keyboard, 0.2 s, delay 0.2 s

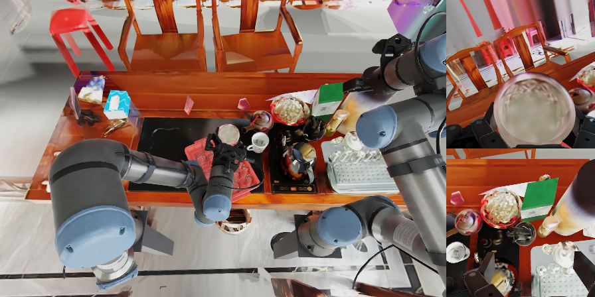R 419 570 510, 1 87 49, 100 0 -1, 87. L 6 721 454, 12 21 97, 93 33 -18, 78. Camera 1745, -2 88 48, 100 2 0

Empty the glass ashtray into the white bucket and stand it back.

L> a65 f42 w49 k4 q10 l4 x41
